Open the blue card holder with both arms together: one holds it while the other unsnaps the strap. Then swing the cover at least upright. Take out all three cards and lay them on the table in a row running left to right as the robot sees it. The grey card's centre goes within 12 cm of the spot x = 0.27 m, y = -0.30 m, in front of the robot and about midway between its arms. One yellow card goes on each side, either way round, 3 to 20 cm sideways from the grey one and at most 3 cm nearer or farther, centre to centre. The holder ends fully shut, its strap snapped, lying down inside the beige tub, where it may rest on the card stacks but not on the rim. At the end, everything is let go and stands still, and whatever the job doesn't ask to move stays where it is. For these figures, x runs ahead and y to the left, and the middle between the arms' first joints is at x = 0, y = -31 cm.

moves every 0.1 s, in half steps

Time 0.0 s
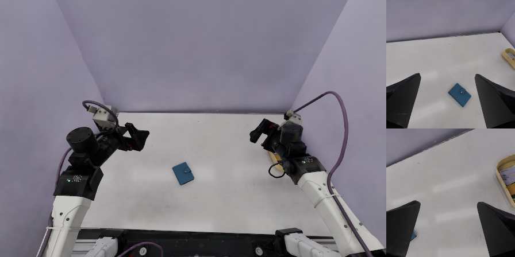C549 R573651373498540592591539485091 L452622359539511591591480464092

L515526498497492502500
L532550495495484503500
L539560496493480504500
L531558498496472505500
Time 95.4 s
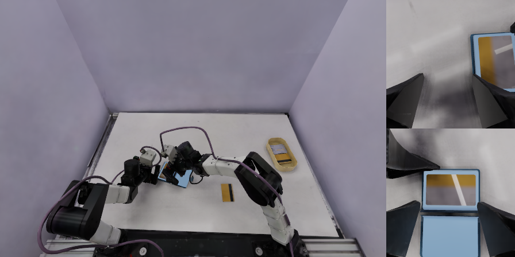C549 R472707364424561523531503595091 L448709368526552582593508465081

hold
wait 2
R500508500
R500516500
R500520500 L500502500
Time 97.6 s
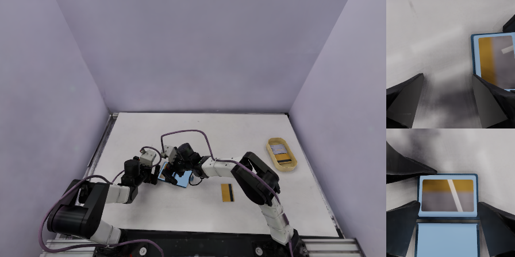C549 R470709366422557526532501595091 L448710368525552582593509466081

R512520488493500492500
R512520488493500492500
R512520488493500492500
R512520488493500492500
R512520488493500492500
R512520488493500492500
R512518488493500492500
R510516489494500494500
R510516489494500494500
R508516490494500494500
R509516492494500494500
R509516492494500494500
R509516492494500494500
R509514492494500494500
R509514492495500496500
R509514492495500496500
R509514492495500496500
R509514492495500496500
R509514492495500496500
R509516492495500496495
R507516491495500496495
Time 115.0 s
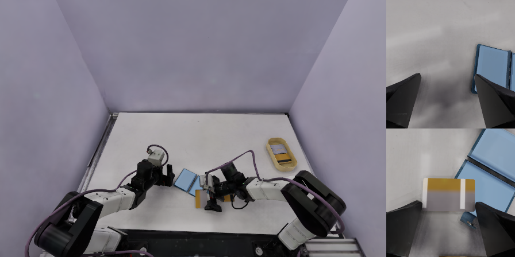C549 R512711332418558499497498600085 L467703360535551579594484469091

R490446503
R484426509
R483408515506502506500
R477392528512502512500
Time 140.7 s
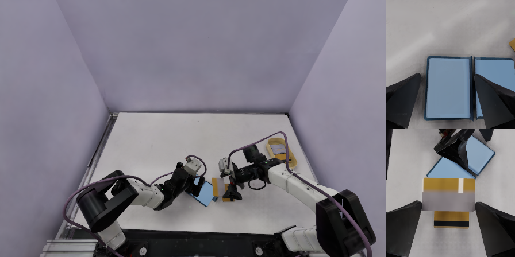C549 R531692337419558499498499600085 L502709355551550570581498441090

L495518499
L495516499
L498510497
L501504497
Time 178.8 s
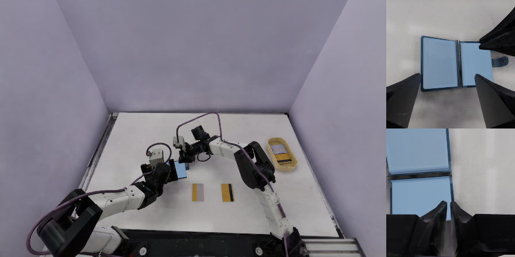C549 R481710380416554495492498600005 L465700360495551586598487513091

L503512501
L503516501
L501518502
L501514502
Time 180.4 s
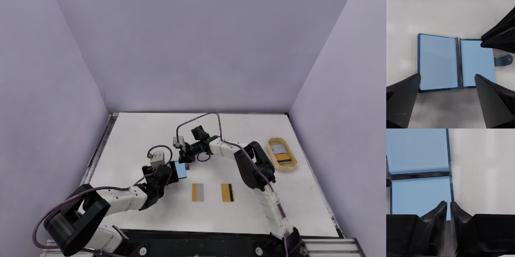C549 R481710380416554495492498600005 L466704361496551586598487513091

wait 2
L496500498
L493498500
L493498500
L491496501
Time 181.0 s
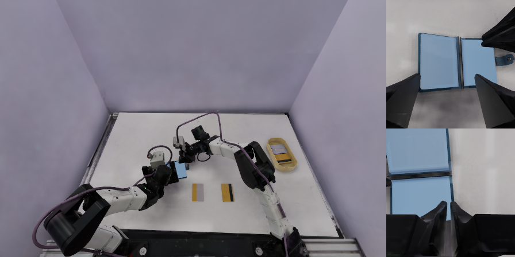C549 R481710380416554495492498600005 L465704360496551586598487513091

L495496499
L496496500
L498494501
L498492501
L498492501
L498492501
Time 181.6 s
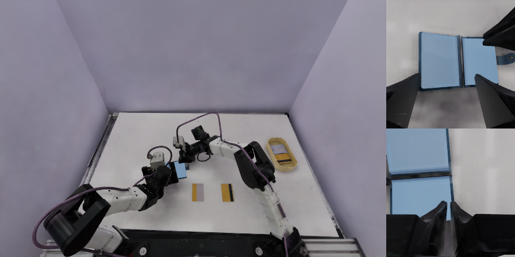C549 R481710380416554495492498600005 L465704360495551586598488513091

L499492503
L498494501
hold
hold
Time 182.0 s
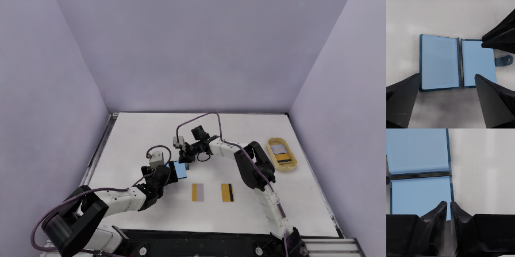C549 R481710380416554495492498600005 L465703360496550586598486513091

hold
hold
hold
hold
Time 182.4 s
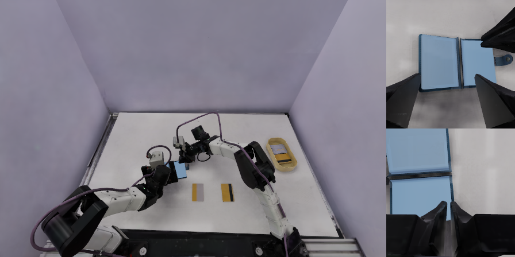C549 R481710380416554495492498600005 L465703360496550586598486512091

hold
hold
L497500499
L496500500
L497502502
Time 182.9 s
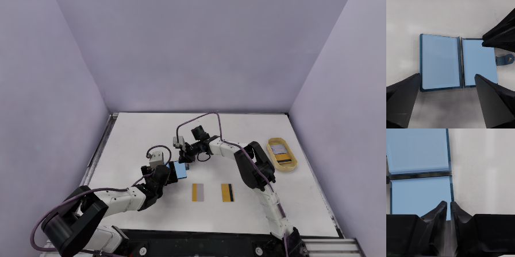C549 R481710380416554495492498600005 L465703360496551586598487512091

L498504501
L500508500
L500512500
L502514503
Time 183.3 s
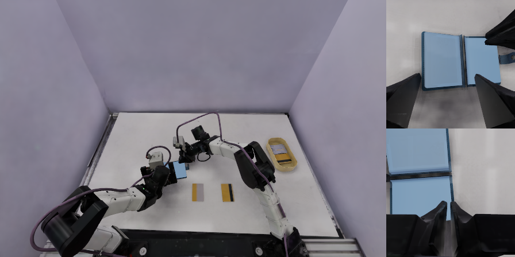C549 R481710380416554495492498600005 L464705360496552586599488512091

L503516505
L504518507
L504516507
L505510509
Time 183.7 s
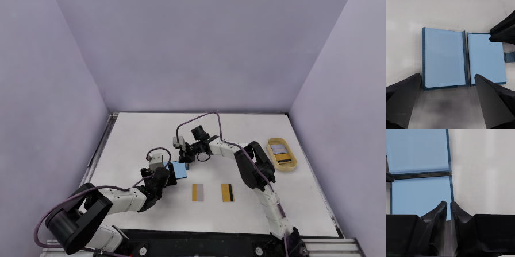C549 R481710380416554495492498600005 L463708359495552585599489512091

L508506509504500495500
L508502509504500495500
L507502508
L507502508
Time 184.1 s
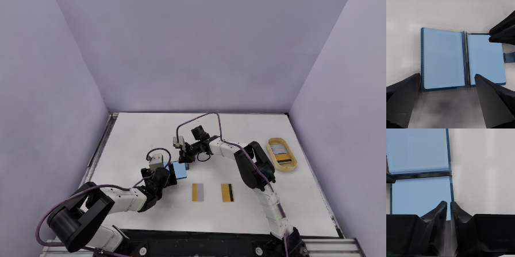C549 R481710380416554495492498600005 L464708360496552585599488512091

L506502506
L505502504
L503498505
L502498503
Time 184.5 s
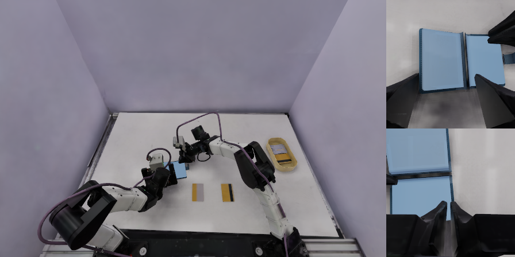C549 R481710380416554495492498600005 L464708360496551586598487512091

hold
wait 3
R501504497 L499494498
R502506496498500497500 L498486497
R502506496 L498488497
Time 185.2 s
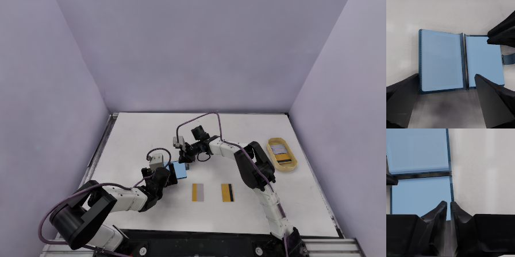C549 R481710380416554495492498600005 L464708360497551586598487512091

R502506496 L499482498
R502506496 L500480500
R502506496 L505482501
R502506496 L511482503
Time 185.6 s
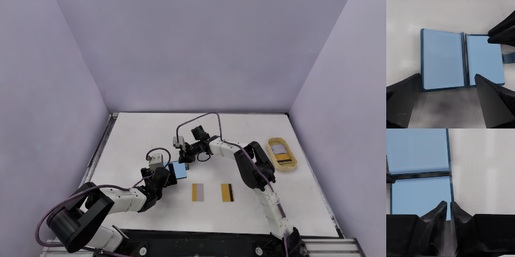C549 R481710380416554495492498600005 L464707360496551586598487512091

R502506496 L516482504
R502506496 L520480507
R502506496 L518478510
R502506496 L516478511
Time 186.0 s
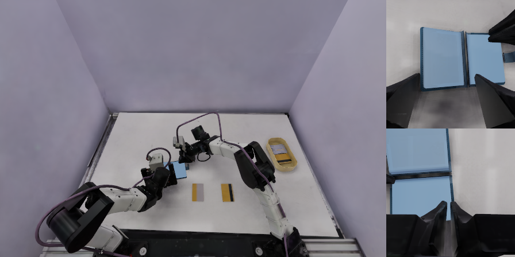C549 R481710380416554495492498600005 L464708359496552585598487512091

R503506498 L513480511
R502506496 L512480509
R502506496 L512482509
R502506496 L510482508
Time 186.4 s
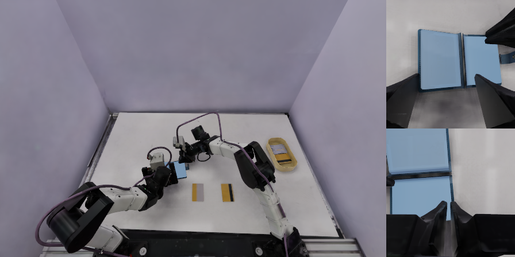C549 R481710381416554495492498600005 L465707360496552585598487512091

R502506496 L506488506
R502506496 L505490504
R502506496 L505492504
R502506496 L505492504
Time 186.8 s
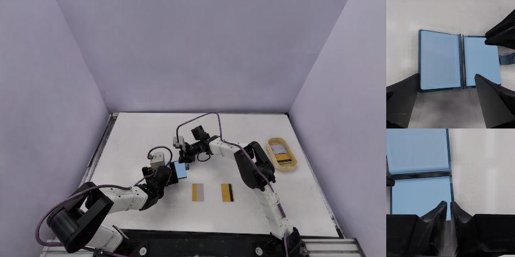C549 R481710381416554495492498600005 L465706360495552585598488513091

R502506496 L505492504
R503506498 L504494502
R503506498 L504494502
R502506496 L504494502
R502506496 L504494502
R502506496 L504496502
R502506496 L504496502
R502506496 L504498502
R502506496 L504498502
R502506496 L504498502
R502506496 L503498501
R502506496 L503498501
R502506496 L503498501
R502506496
R502506496
R502506496
R502506496 L504500502
R502506496 L504504502
R502506496 L504508502
R503506498 L503512501
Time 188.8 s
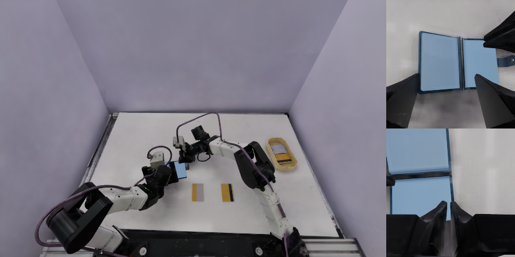C549 R481710381416554495492498600005 L465705361495550586598487514091

R502506496 L502520499
R502506496 L502526496
R503506498 L501532495
R503506498 L502534492
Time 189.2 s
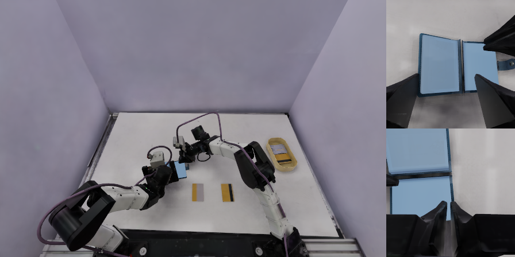C549 R481710381416554495492498600005 L465705362493549587598487515091

R502506496 L501530490496504500500
R502506496 L503526489496504500500
R502506496 L503524489496504500500
R502506496 L503524489494504501500
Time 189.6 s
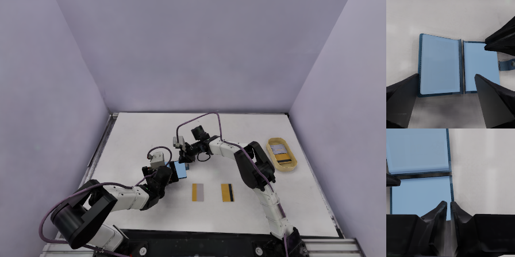C549 R481710381416554495492498600005 L465706362493548587598487515091

R502506496 L503524489494504501500
R503506498 L503522489494504501500
R502506496 L503518489496504500500
R502506496 L504514491495504499500
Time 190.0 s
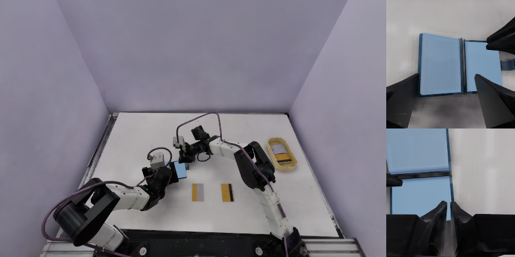C549 R481710381416554495492498600005 L465707362493548587598487515091

R502506496 L504512491494504501500
R502506496 L504512491494504501500
R502506496 L504512491494504501500
R502506496 L504510491494504501500
R503506498 L502510492494504501500
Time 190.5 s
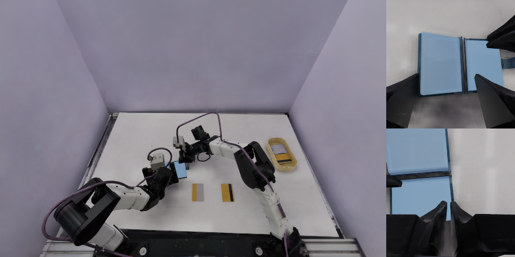C549 R481710381416554495492498600005 L465708361494549587598487514091

R502506496 L501506495
R502508496 L501502497
R502506496
R502506496 L497496502
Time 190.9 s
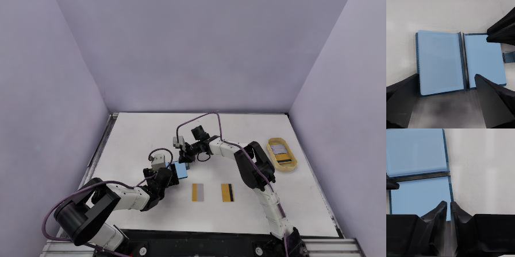C549 R481710381416554495492498600005 L466709360496552586598488512091

R502506496 L496494505
R502506496 L495494503
R502506496 L496494505
R502506496 L496494505
R502506496 L496494505
R502506496 L496494505
R502506496 L495496503
R502506496 L491494501503496498500
R502506496 L487494498504494495500
R502506496 L485494497502492496500
R502506496 L482494497502490496500
R502506496 L484492496503488498500
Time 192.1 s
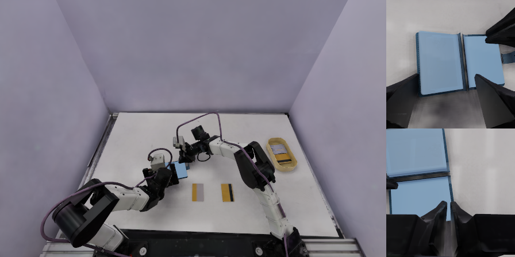C549 R481710381416554495492498600005 L466708360496551586598486513091

R503506498 L483490494502486499500
R502506496 L484484493500484500500
R502506496 L487480494499482503500
R502506496 L489480497499484503500
